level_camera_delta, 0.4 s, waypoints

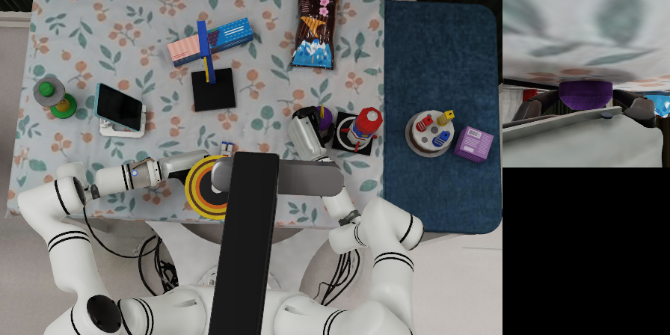R 168 1436 409, 55 50 67, -77 0 63, 56, tips -3 65 131, -2 140 138, -12 91 82, -30 90 78, -49 95 76. L -73 1338 210, 68 0 -74, 74 0 68, 19, tips 15 76 132, 18 119 139, 22 87 83, 39 88 76, 57 95 71. Camera 1449, 0 98 20, 100 0 0

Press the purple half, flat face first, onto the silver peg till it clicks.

R497483500500497500455i500500500 L500500500500500500481t500499500i500499500m500500500
